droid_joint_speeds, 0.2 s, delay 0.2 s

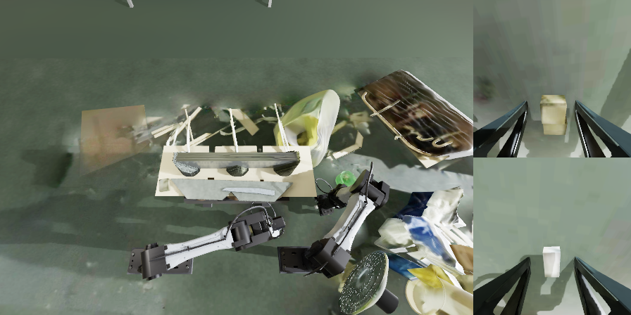R joints -45 186 95 2 -1 37, 239 -484 14, 1 1 -100, -99 -15 -1, 64. L joints -73 192 116 -14 -1 24, 117 -127 14, 2 1 -100, -99 12 -2, 70. Camera 57 -2 1138, 41 0 -91, -1 -100 0

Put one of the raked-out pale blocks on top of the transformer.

[0.00, 0.00, 0.01, 0.00, 0.00, 0.00, 0.39, 0.00, 0.00, 0.00, 0.00, 0.00, 0.00, 0.33]
